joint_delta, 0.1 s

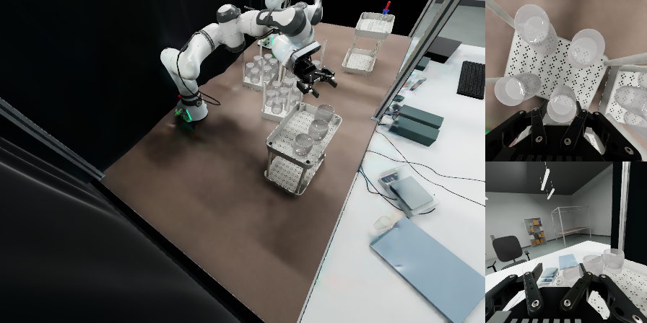R joints -102 -78 84 -93 -147 198 -126, 732 -439 379, 88 -46 -13, -48 -86 -16, 81. L joints 2 26 -52 -126 31 138 -89, 361 115 109, 0 0 -100, 33 -94 0, 66. Camera 854 -1148 861, -37 44 -82, 83 56 -7

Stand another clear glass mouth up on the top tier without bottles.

R583571504439537459548499 L502497497500497498502459
